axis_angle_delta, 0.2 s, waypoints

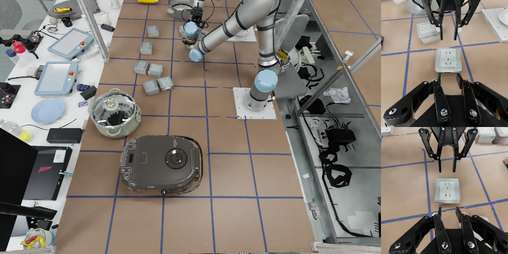R 379 -247 64, 7 42 -91, 99 -16 0, 43. L 401 -109 62, -9 -57 -82, -99 16 0, 44. Camera 469 1124 1033, -4 -48 -87, -100 0 5

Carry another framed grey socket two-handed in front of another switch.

right position: 0.0 0.3 -1.5; rotation: 0.30 0.95 -0.12 0.1; gripper: 4.4
left position: -0.1 -0.2 -1.4; rotation: 0.20 -0.98 0.03 0.1; gripper: 4.3
